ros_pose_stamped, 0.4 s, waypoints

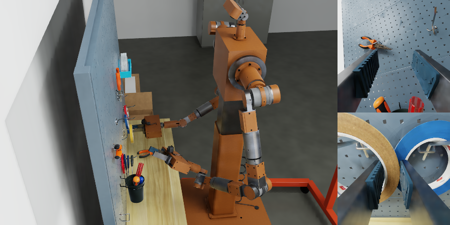R 525 -120 200, 100 2 -5, 2 -100 1, 18. L 429 318 391, 81 11 58, 29 -92 -24, 42. Camera 491 1561 1452, -8 -82 -56, -99 10 0
right_pose: {position: {x: 0.5252, y: -0.1202, z: 0.2003}, orientation: {x: -0.725, y: -0.009, z: -0.689, w: 0.004}}
right_gripper: {position: 0.0185}
left_pose: {position: {x: 0.4292, y: 0.3175, z: 0.3914}, orientation: {x: -0.457, y: 0.039, z: -0.868, w: 0.190}}
left_gripper: {position: 0.0420}

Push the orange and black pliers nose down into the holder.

right_pose: {position: {x: 0.5252, y: -0.1202, z: 0.2003}, orientation: {x: -0.724, y: -0.009, z: -0.690, w: 0.004}}
right_gripper: {position: 0.0455}
left_pose: {position: {x: 0.4292, y: 0.3178, z: 0.3915}, orientation: {x: -0.457, y: 0.041, z: -0.868, w: 0.190}}
